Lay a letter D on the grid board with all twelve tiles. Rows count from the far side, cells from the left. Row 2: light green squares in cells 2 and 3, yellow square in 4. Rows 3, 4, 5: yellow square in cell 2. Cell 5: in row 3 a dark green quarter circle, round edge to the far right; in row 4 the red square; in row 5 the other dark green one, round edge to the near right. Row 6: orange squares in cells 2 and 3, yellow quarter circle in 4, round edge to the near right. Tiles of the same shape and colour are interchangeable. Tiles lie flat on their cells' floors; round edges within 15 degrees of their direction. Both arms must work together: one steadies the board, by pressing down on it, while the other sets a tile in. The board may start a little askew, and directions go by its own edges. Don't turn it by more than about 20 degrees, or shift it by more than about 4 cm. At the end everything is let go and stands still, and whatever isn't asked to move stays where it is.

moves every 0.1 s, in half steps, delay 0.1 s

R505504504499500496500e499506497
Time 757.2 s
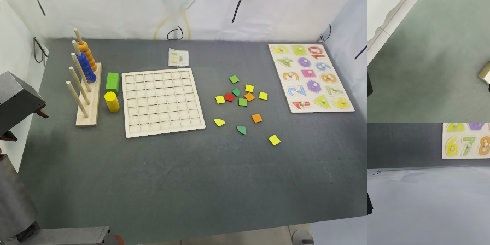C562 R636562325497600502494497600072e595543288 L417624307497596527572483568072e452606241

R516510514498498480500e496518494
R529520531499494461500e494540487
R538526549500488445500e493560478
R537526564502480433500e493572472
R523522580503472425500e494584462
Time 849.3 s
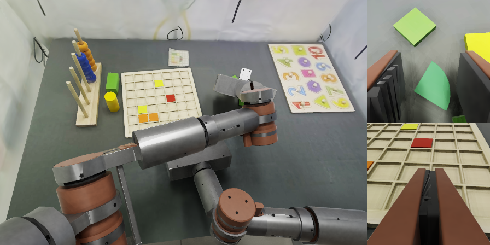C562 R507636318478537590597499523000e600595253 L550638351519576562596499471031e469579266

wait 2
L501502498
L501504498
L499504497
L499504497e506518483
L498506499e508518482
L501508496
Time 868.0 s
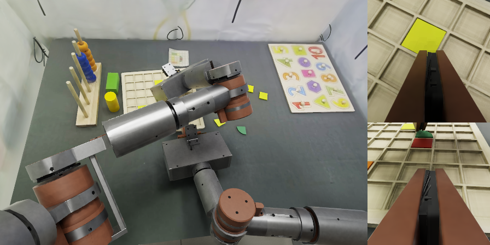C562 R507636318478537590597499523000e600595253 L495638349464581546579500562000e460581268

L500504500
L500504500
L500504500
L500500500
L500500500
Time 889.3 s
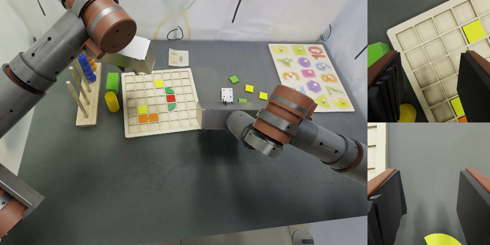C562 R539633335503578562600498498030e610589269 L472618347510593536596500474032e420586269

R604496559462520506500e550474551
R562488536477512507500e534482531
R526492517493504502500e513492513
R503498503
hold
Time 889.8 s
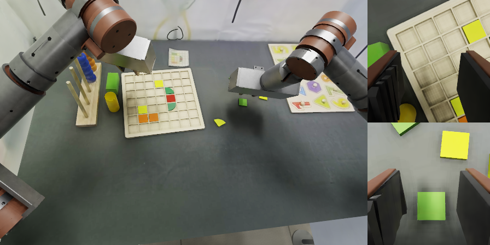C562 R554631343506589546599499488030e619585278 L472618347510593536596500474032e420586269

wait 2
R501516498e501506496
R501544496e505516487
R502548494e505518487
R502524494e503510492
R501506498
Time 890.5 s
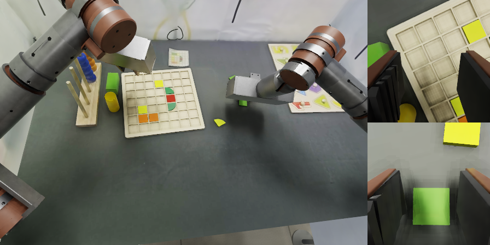C562 R555638342506589546599499489030e619587276 L472618347510593536596500474032e420586269

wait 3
R500502500
R500504500
hold
R500502500
R500504500
R498504499
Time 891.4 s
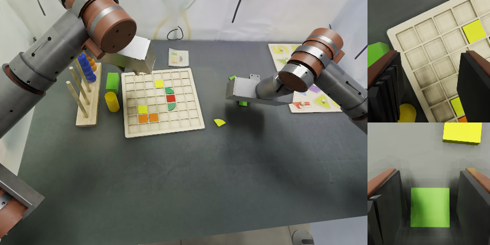C562 R555639343506588546599499489030e619587276 L472618347510593536596500474032e420586269

R500504500
R500504500
R500504500
R502504501
R500506500
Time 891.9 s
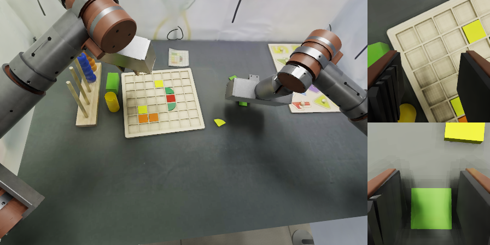C562 R554640343506589546599499489030e619587276 L472618347510593536596500474032e420586269

R500506500
R500504500
R500504500
R500504500
R500500500
hold
R500500500
R501498498
hold
R500500500500500500489
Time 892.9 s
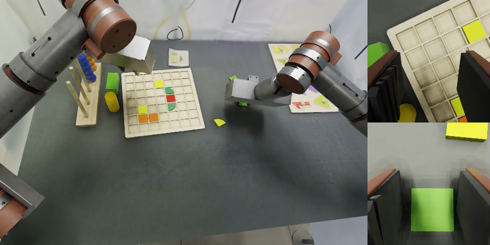C562 R554640343506588546599499489030e619588275 L472618347510593536596500474032e420586269

R502500501500500500489
hold
hold
hold
R500466500500500500506
R500430500
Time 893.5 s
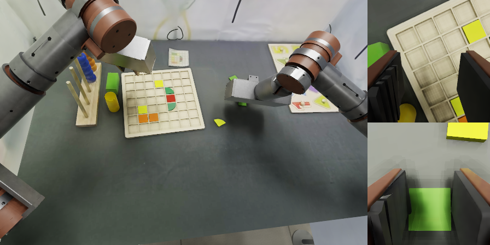C562 R555639341507589545599498489024e619587276 L472618347510593536596500474032e420586269

R497454501
R499486504
hold
hold
R482504496500496500500e494492504
R441510486499486502500e479474512
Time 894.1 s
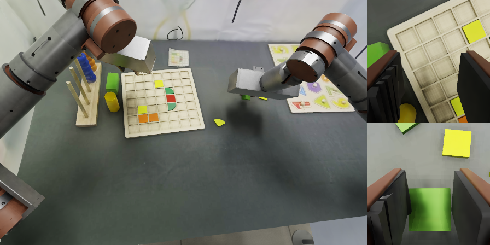C562 R553633342506589546599499490024e617583279 L472618347510593536596500474032e420586269

R408516479497478501500e466452520
R405516480501476498500e458440524
R427510490503482499500e463442521
R460506499503490499500e478460514
R487500502e490484505
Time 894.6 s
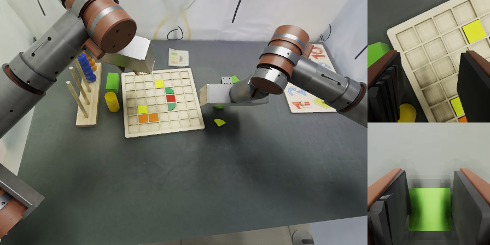C562 R533637338497589546600499507024e610573282 L472618347510593536596500474032e420586269

hold
hold
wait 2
R500506500
R500514500
R500514500
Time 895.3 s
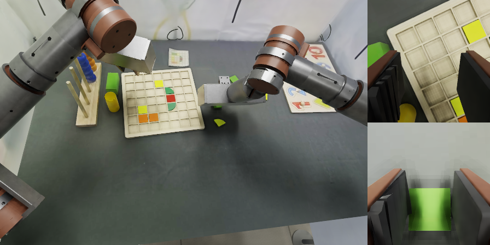C562 R533637339497588546600499507024e610572283 L472618347510593536596500474032e420586269

R500510500
R500508500
R500504500
R500502500500500500514
R500502500500500500506
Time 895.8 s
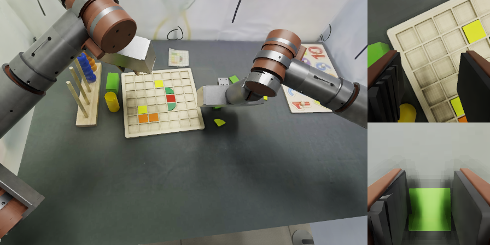C562 R533639339497589546600499507034e609572282 L472618347510593536596500474032e420586269

R501500498
hold
hold
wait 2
R500482500
R500464500
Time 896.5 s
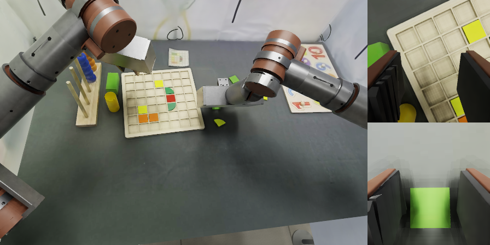C562 R533639338497589546600499507031e611572283 L472618347510593536596500474032e420586269

R514460522500486500500
R526456547500470500500
R534456554500466500500
R537456553500468500500
R521474531500484500500
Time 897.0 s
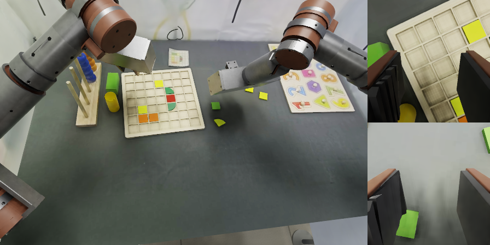C562 R539627347486589543595499532031e620568289 L472618347510593536596500474032e420586269

R509492511
hold
hold
hold
R499500502502498501500e501506498
R492500510501494503500e497518490
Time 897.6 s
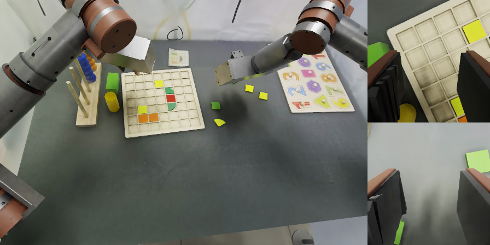C562 R539625349485589544594499533031e623568290 L472618347510593536596500474032e420586269

R491500520499488504500e489530482
R498504531501486504500e488540475
R508512537501488503500e487546470
R524522540499488502500e486546468
R538534538498490499500e488546466
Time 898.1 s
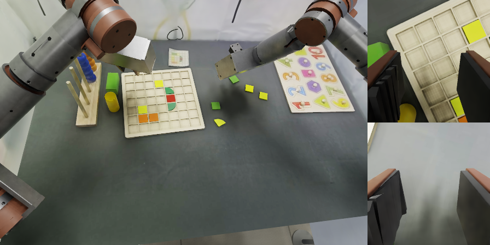C562 R540627358477588543589501546031e620576285 L472618347510593536596500474032e420586269

R547542535499494497500e489540471
R543538523499494497500e493530477
R530526512e496518486
R511512504e498506495
R504502501
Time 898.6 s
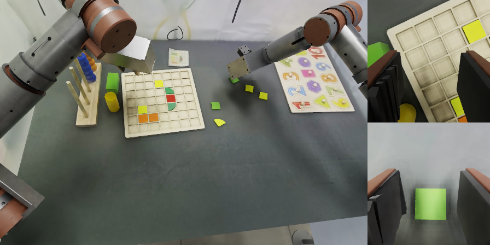C562 R549634364477588541587500549031e618584279 L472618347510593536596500474032e420586269

hold
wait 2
R501510503e498502499
R500526500e498506495
R501530498500502500500e500508494
R501514498e499504497
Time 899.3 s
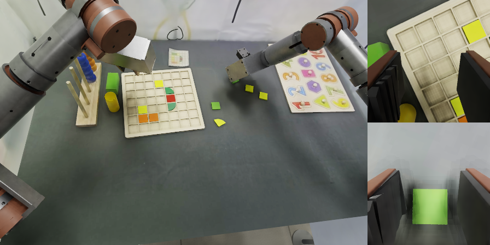C562 R549638364477588541587500548031e618585279 L472618347510593536596500474032e420586269

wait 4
R502502501
R500504500
R500504500
R500504500
R500504500
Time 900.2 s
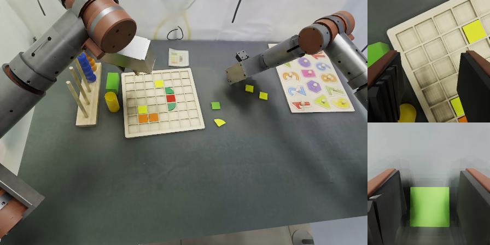C562 R549639364477588541588500548031e618585278 L472618347510593536596500473032e420586269

hold
R500502500
R500504500
R500504500
R500504500
R500504500
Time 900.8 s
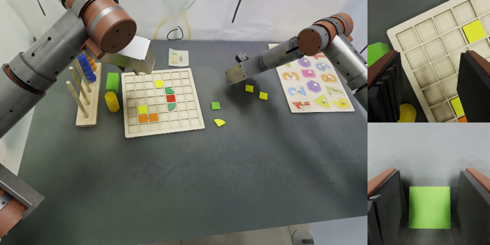C562 R549640364477588541588500548031e618585278 L472618347510593536596500473032e420586269

R500504500
R500504500
R500500500
R500500500
hold
R501500498
R501498498
hold
R502500501500500500489
R500500500500500500489
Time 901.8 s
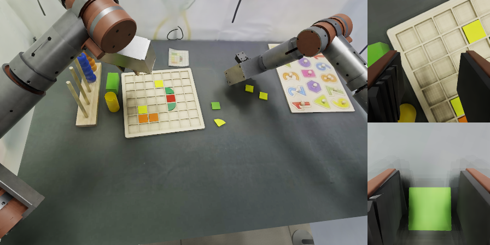C562 R549640364477588541588500548025e618585278 L472618347510593536596500473032e420586269

hold
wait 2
R500464500500500500506
R500430500
R499454502
R499488504
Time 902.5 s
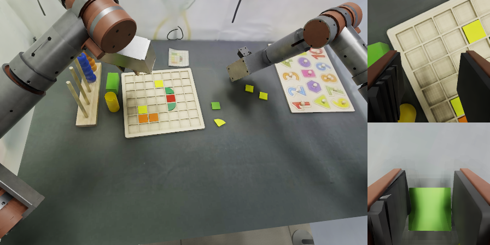C562 R548631364477588542587500549025e618584279 L472618347510593536596500473032e420586269

R499500502
hold
hold
R484500490500494500500e499498502
R443506468500476500500e495488507
R407514445500460500500e494478513
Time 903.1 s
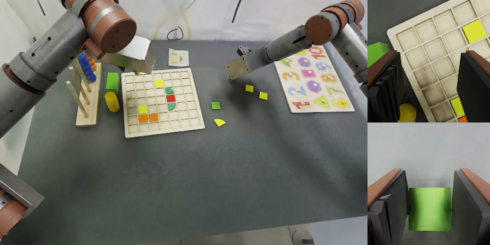C562 R544633360474589539583500555025e618583280 L472618347510593536596500473032e420586269

R404518435500458500500e491474514
R425518440501462498500e494474513
R458512462501476498500e497482509
R485504488501492498500e497492503
hold
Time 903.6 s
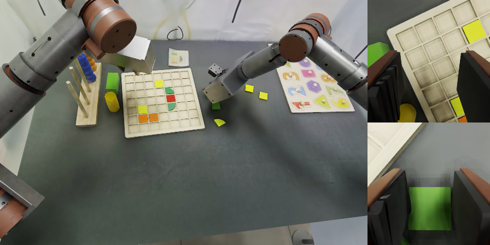C562 R527637348465589530565500576025e617578282 L472618347510593536596500473032e420586269

hold
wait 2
R500508500
R500516500
R500514500
R501512498
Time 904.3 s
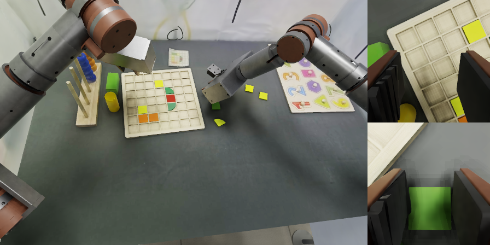C562 R527638348465589531565500576025e616578282 L472618347510593536596500473032e420586269

R501508498
R500506500
R500502500500500500514
R500500500500500500506
hold
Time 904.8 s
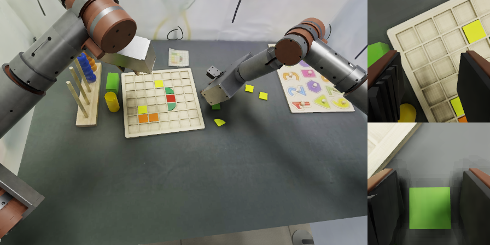C562 R527640348465589531565500576033e616578282 L472618347510593536596500473032e420586269

hold
hold
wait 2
R500482500
R500464500
R510462501499516502500
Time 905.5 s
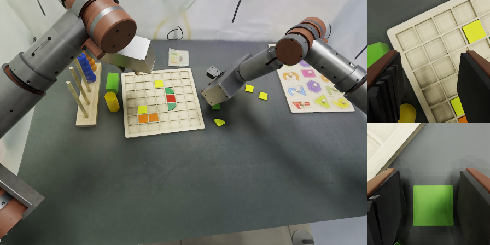C562 R527637348465589530565500576031e616578282 L472618347510593536596500473032e420586269

R520464503497532501500
R523466502496534499500
R522466503496534499500
R509480503500520500500
R500494500
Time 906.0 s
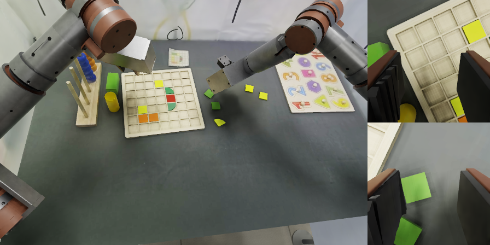C562 R532629349475590536584501555031e617577283 L472618347510593536596500473032e420586269

hold
hold
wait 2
R512502502498508499500e499504497
R549510506494530498500e501522485
R594520509492558499500e505544472
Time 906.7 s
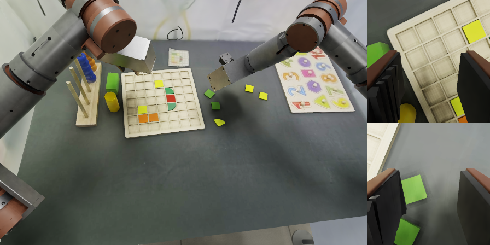C562 R537628350480590538589501545031e617579281 L472618347510593536596500473032e420586269

R632526510490580499500e509556461
R654530502491586497500e508556458
R640526493494576498500e511548463
R592518492497550497500e508530475
R534508495498518499500e501510490
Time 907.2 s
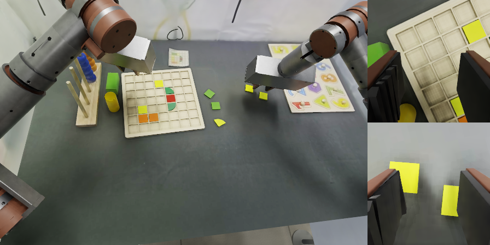C562 R571635350509593536598499478031e618590274 L472618347510593536596500473032e420586269

R504502499
hold
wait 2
R502508501e501502498
R502522501e502506494
R503524499e503508492
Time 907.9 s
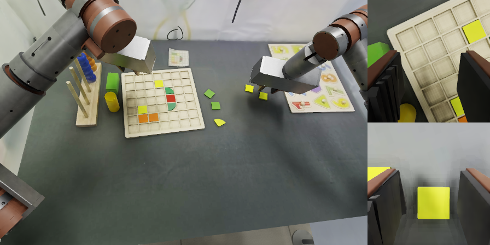C562 R572636350509593536597500477031e619592272 L472618347510593536596500473032e420586269

R501514498e501504496
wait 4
R502502501
R503502499
R503504499
R503504499
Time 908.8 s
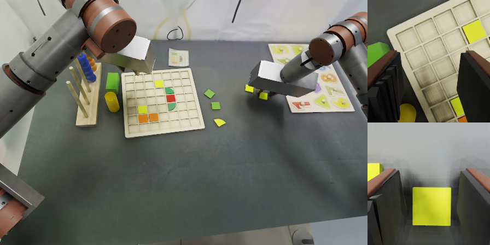C562 R572639350509593536597500477031e619593271 L472618347510593536596500473032e420586269

R501504498
R500504500
R500504500
R500506500
R500506500
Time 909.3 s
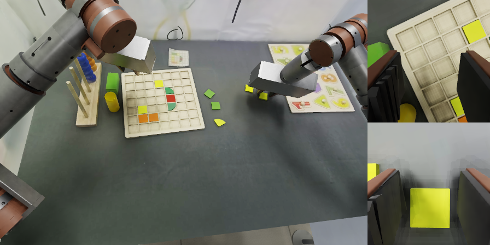C562 R572640350509593536597500477031e620593271 L472618347510593536596500473032e420586269

R501504498
R501504498
R500504500
R500504500
R500504500
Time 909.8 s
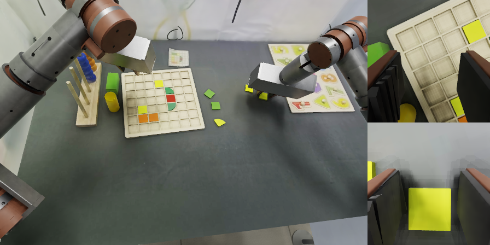C562 R572641350508593536597500477031e620593271 L472618347510593536596500473032e420586269

R498504499
R500500500
R500500500
R499500497
R501498498
hold
R500500500500500500489
R500500500500500500489
R500500500500500500495
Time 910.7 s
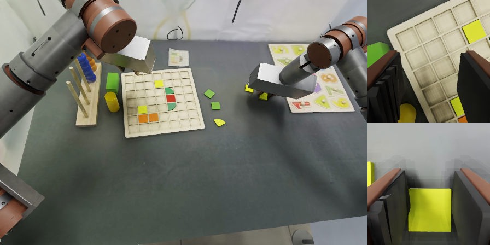C562 R573641350509593536597500477025e620593271 L472618347510593536596500473032e420586269

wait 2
R501466498500500500506
R500430500
R499454504
R499488504
hold
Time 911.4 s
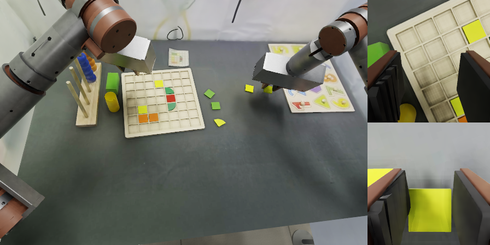C562 R572632350508593536597500477025e619591273 L472618347510593536596500473032e420586269

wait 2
R491500497500492500500e500500500
R469506485498476499500e499504496
R444512472498456499500e499508491
R426514462498440499500e501510490
R418516450498434499500e502510488
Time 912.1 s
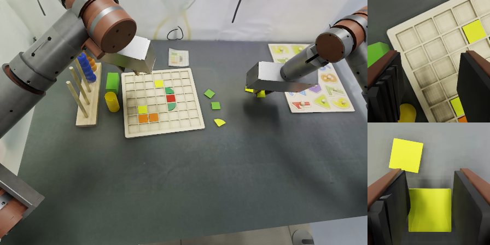C562 R562634344498593536600499509025e620592272 L472618347510593536596500473032e420586269

R416516443500434500500e500510487
R424512444502440501500e502510488
R440508452501452503500e501508490
R464506469500470500500e500506494
R489502490500490500500e501502498
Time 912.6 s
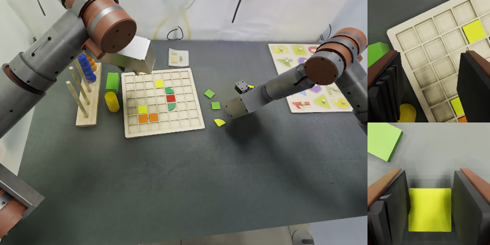C562 R544637332480593531583500556025e620595269 L472618347510593536596500473032e420586269

hold
hold
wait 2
R500508500
R500514500
R501514498
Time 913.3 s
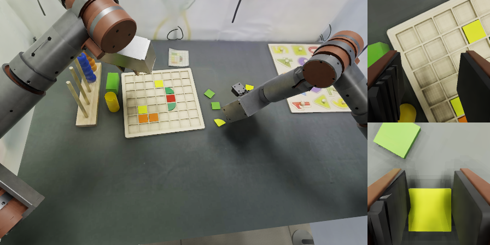C562 R543638331479593531583500556025e620595269 L472618347510593536596500473032e420586269

R501512498
R502508501
R500504500
R500502500500500500514
R500500500500500500506
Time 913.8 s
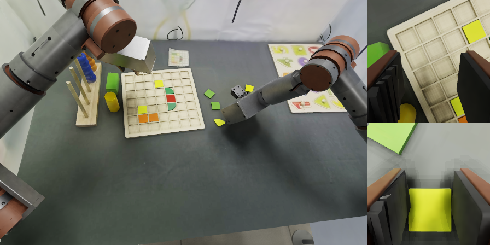C562 R543640331479593531583500556034e620596268 L472618347510593536596500473032e420586269

hold
hold
hold
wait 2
R500470500
R500440500
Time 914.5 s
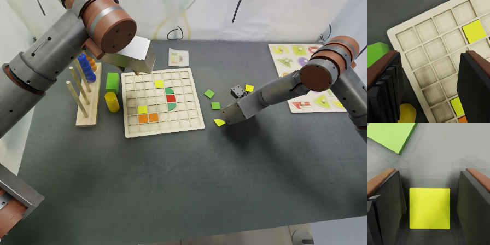C562 R544639330480593530582500557031e620595268 L472618347510593536596500473032e420586269

R499460502
R499490502
hold
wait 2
R501502504500504500500e499498502
R507504515498514499500e497490509
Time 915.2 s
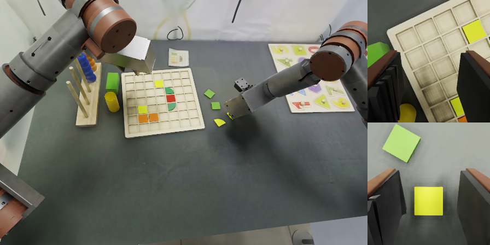C562 R544633331479593531583500555031e619593271 L472618347510593536596500473032e420586269

R514506528496526499500e496482518
R522508541496536499500e496474524
R529506550499542497500e497468528
R534504554499548497500e495464532
R540502556501550498500e495462532
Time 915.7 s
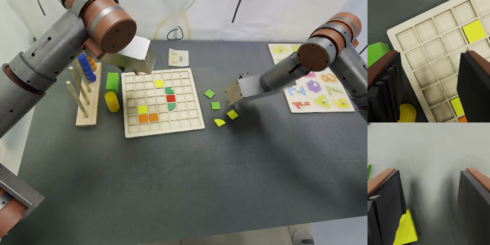C562 R550636342493594532598500522031e618587276 L472618347510593536596500473032e420586269

R544500557503550499500e496462530
R541496552503546499500e495464526
R537496545504540499500e497468522
R529494533504530499500e500476517
R521496520503518499500e499486510
